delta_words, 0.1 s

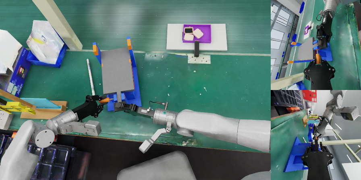R -145 737 213, -97 -1 26, 1 -100 0, 31. L -214 738 242, 64 50 58, 8 71 -70, 16. Camera 857, -11 93 35, 99 12 0

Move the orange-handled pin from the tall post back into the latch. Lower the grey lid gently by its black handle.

R right 0 open 1 L right 10 up 1 away 1 tipaway 0 close 16
